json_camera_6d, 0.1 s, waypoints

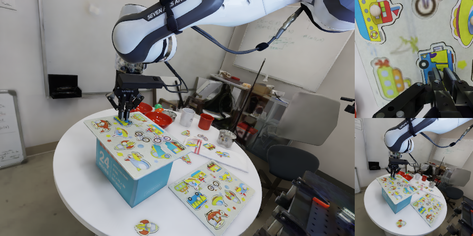R -192 -4 612, -23 88 42, -79 8 -61, 11. Camera 485, 24 -88 -42
{"arm": {"position": [-0.192, -0.004, 0.612], "rotation": [0.572, 0.472, -0.671, -0.787, 0.084, -0.612], "gripper": 0.011}}

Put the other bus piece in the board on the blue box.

{"arm": {"position": [-0.192, -0.004, 0.612], "rotation": [0.578, 0.472, -0.666, -0.782, 0.087, -0.617], "gripper": 0.003}}
